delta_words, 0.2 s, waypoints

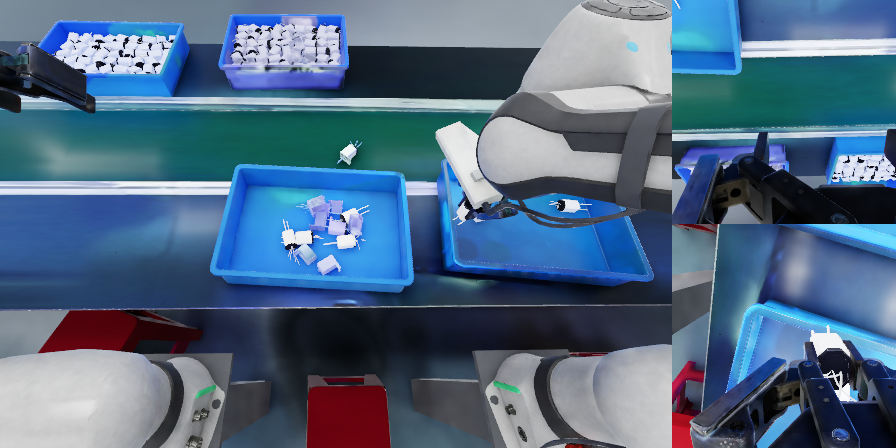R 267 482 286, 0 100 -3, -24 3 97, 25. L -351 269 305, -2 90 44, -100 -2 -2, 88. Camera 655, 2 89 46, 100 -2 0

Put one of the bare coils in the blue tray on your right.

R right 52 down 28 away 3 tipaway 2 cw 9 close 25
